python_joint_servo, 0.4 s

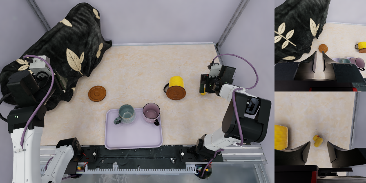R joints -19 89 45 -3 -12 -15, 358 -396 57, 67 0 -74, 2 -100 2, 66. L joints 10 42 56 -36 12 0, 261 318 299, 93 -5 -37, -2 -100 9, 20. Camera -113 -17 855, 49 2 -87, 0 -100 -2
right.servo_j([-0.331, 1.562, 0.777, -0.055, -0.218, -0.268])
right.gripper.move(0.066)
left.servo_j([0.177, 0.728, 0.977, -0.624, 0.215, 0.002])
left.gripper.move(0.020)

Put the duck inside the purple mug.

right.servo_j([-0.315, 1.620, 0.716, 0.066, -0.202, -0.237])
